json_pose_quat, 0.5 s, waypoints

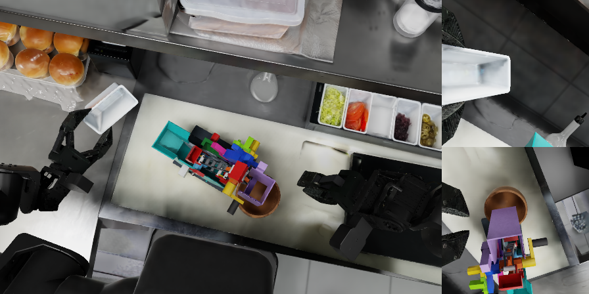R 305 -171 282, 10 51 -85, 38 77 51, 21. L 378 369 207, 96 -22 -18, -27 -55 -79, 73. Camera 153 -9 1110, 23 6 -97, 23 -97 0
{"right": {"position": [0.305, -0.171, 0.282], "rotation": [0.003, -0.201, -0.942, -0.270], "gripper": 0.021}, "left": {"position": [0.378, 0.369, 0.207], "rotation": [0.220, -0.643, 0.420, -0.602], "gripper": 0.073}}

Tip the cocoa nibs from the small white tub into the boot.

{"right": {"position": [0.306, -0.171, 0.282], "gripper": 0.022}, "left": {"position": [0.389, 0.401, 0.176], "rotation": [0.132, -0.747, 0.295, -0.581], "gripper": 0.058}}
